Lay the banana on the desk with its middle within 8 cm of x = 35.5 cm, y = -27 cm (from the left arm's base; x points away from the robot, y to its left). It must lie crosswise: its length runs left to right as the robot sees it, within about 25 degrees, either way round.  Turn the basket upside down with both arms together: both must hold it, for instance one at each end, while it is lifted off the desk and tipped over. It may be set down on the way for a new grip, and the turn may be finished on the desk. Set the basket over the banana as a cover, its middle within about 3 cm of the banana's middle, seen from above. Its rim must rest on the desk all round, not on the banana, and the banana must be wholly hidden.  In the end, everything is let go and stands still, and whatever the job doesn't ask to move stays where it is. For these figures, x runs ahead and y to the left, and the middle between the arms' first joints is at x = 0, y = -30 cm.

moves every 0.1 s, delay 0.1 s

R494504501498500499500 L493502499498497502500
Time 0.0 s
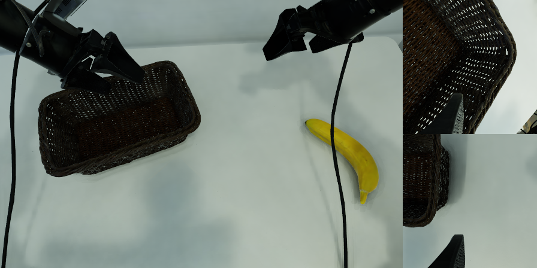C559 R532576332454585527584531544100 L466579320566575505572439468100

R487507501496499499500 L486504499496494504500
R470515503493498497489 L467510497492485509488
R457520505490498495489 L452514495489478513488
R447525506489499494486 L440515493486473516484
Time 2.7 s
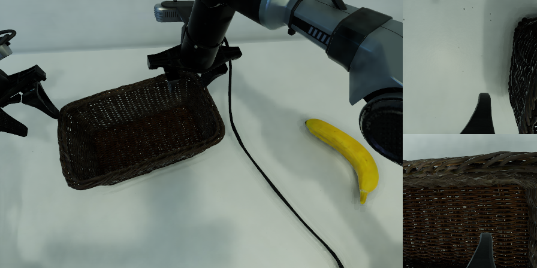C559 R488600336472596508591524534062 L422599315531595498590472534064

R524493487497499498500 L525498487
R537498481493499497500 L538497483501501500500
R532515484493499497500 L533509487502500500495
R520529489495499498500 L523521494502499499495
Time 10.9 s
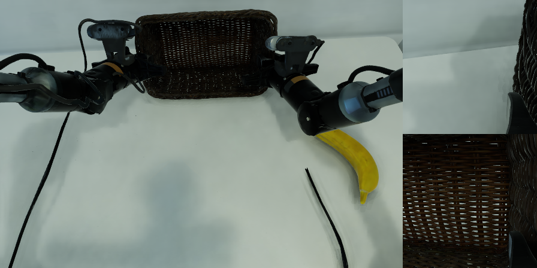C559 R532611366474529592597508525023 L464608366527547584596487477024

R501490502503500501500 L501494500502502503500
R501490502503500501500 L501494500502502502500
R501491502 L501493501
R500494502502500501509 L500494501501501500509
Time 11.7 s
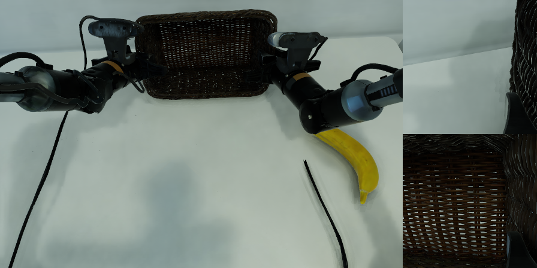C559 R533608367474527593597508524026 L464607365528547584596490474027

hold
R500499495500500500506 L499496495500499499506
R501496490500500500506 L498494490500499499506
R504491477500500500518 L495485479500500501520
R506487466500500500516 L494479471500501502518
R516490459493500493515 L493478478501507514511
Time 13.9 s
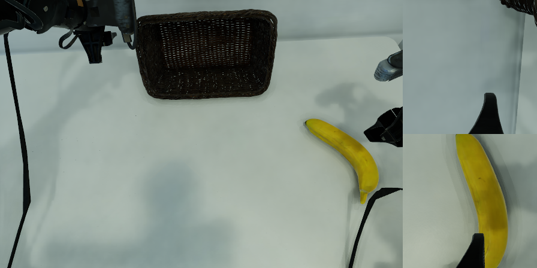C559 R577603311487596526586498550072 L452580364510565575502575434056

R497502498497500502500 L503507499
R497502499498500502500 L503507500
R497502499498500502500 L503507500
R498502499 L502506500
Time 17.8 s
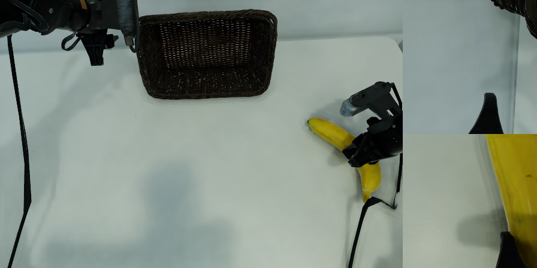C559 R573624311483596522583502556035 L452582364510567574501574433056

R459471516501477500490
R447482518501475500490
R441491519501473500490
R439496519500473499490
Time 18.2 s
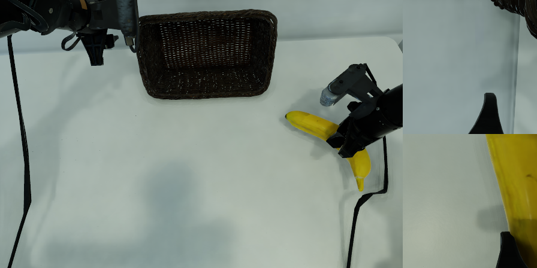C559 R562617314478596518569502572035 L452582364510567574501574433056

R439497519500472499490
R438497518501472499490
R438497519501472500490
R439497519501472500490
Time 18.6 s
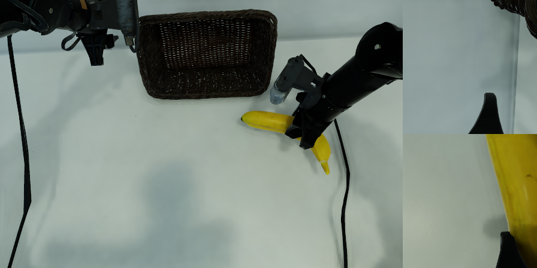C559 R539617321473596510542502591035 L452582364510567574501574433056

R439496519500472500490
R439496518500472499490
R439496517500472499490
R439497517501472499490
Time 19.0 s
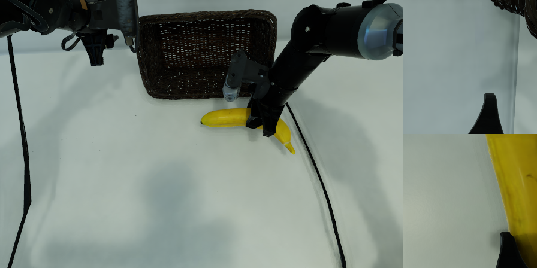C559 R518617327471596501513502599035 L452582364510567574501574433056

R451507514501473500490
R462516510500474500490
R480521506500481499490
R491520503500488499490
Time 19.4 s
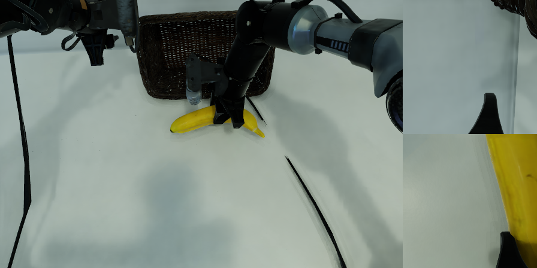C559 R502621331472596493484502599035 L452582364510567574501574433056

R498512502501495500490
R499506503
R499501504
R499501503
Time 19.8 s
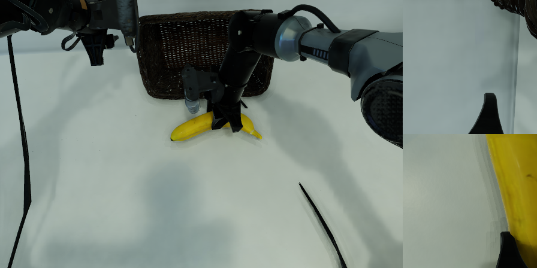C559 R501626331473596491477503597035 L452582364510567574501574433056

R500501502
R500501502
R500501502
hold
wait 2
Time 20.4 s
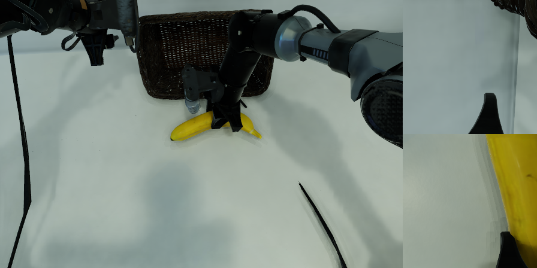C559 R501626331473596491477502597035 L452582364510567574501574433056

R501500501500500500527
R503500501500500500527
R502491500500500500518 L502499499
R501482500 L505498497500502499500
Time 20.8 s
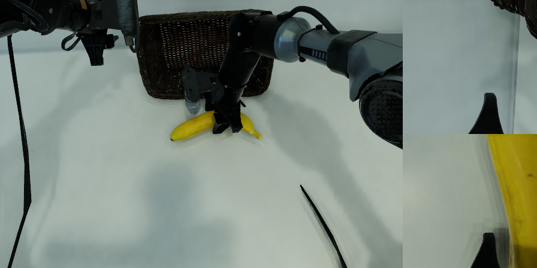C559 R501627331473596491476502597059 L452582364510567574501574433056

R505462502504501501500 L513496494501504498500
R508442504508502501500 L518494491502505497500
R519429510519504503500 L525492490503506495500
R530428512527506504500 L528488491505507494500
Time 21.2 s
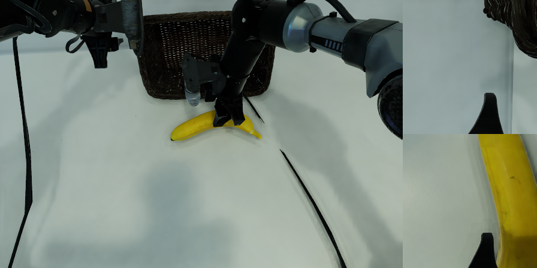C559 R502616332472596496477497597061 L456583362513567573499573432056

R536436525533507505500 L529488495505507493500
R536441538537508505500 L529491499505507493500
R534450552538508505500 L528495505505507494505
R531456559538508505500 L527499510505507494505
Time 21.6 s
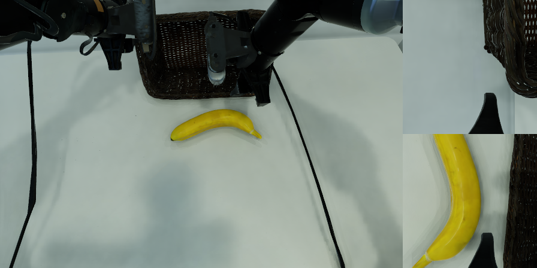C559 R512597340467589530485463592061 L465581361522564573498576435058

R528463563537507505500 L526503513505506494500
R526466563536506505500 L524503515505506494500
R520471549529505504500 L519500513505504495500
R515477536521504504500 L514498511504503496500
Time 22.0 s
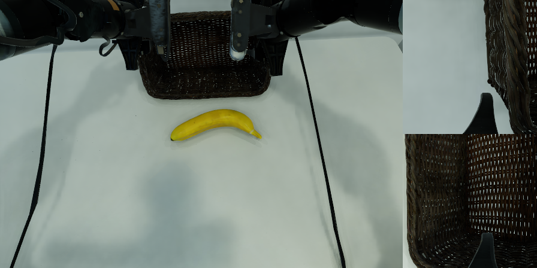C559 R520588357466572561492433574061 L472583363530561573498577436061

R508488519511503503500 L508496507503501497500
R504494509505502502500 L504495505503500498500
R502497503 L501494504
R502497501 L500495504
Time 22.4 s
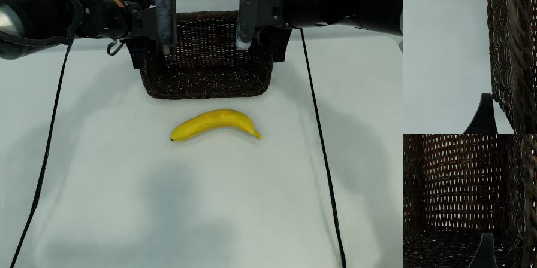C559 R523583366466558574496421561061 L476584365534559573498578438061

R502498500 L500495503
R502498500 L500495503
R501497500 L500496502
R501497501 L500497502
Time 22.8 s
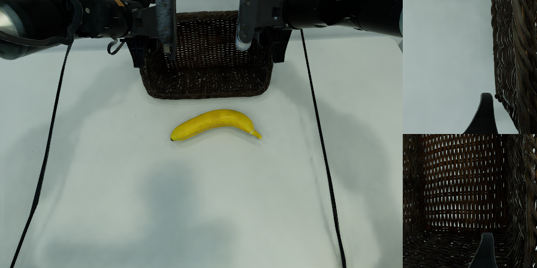C559 R523584366466558574496421561061 L476584366534558574498579439061

R501497500 L500498501
R501497500
R500497500
R500497500
R500498500
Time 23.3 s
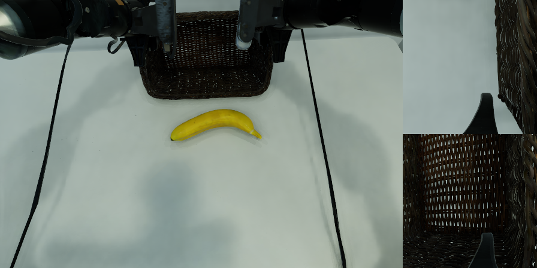C559 R523584366466558574497421561061 L476583366534557574499580439061

R500498500
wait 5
R498502503 L501502503
R497504506 L503504506
R494509513 L506510513
R491515520 L508515518
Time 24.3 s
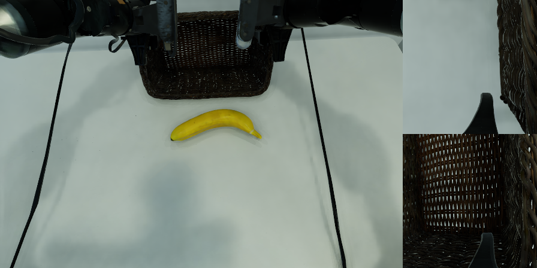C559 R523584367466558574497421561061 L476583367534557575499580440061

R489518524500500500495 L510519521499500500495
R488520525500500500495 L511519522499500500495
R489515521 L509515518
R491511516 L507511513
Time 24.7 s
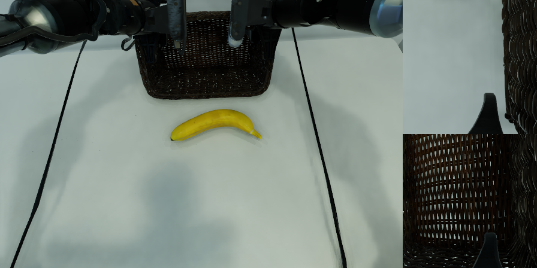C559 R520589374467558574498421561057 L479589374534557575500580439057

R494506509500499500485 L504507506499501500485
R496504505500499499485 L502504502499501500485
R496503502500499499492 L501503499499501501493
R496503501 L500503499
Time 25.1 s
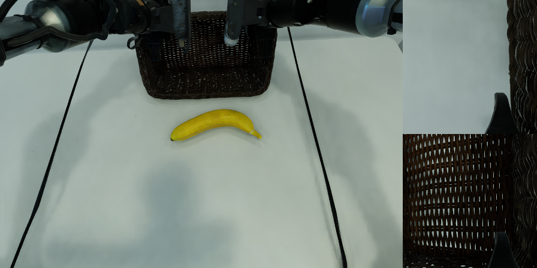C559 R519590377467558574497420561042 L481590377535557575499580440042

R496503501 L500504498
R497503501 L500504498
R498503500499500500460 L500504498499500500460
R499503500499500500460 L500504498499500500460
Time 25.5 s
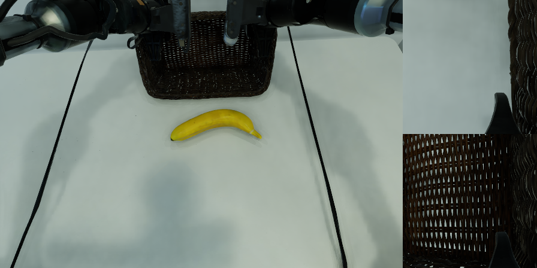C559 R519591377467558575498421561034 L481590377535556575499580440035

R499502500499500500473 L500503498499500501473
R499502499501497496483 L499504498499502503486
R499503498502495493485 L499503498500502503487
R499503498502495493485 L499503498500502504487
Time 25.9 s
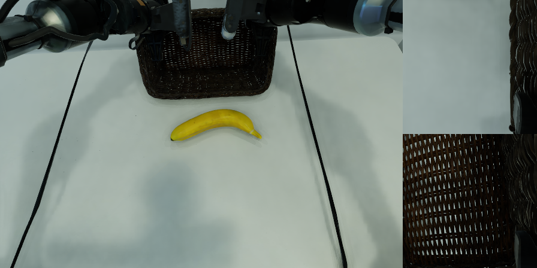C559 R519590378467557575507422563015 L481590377535556575504579439014

R499503498502495493485 L499503498500502504490
R499503498502495493490 L499503498500502503490
R499503498502495494490 L499503499500502503490
R499503498502495494490 L499502499500502503490
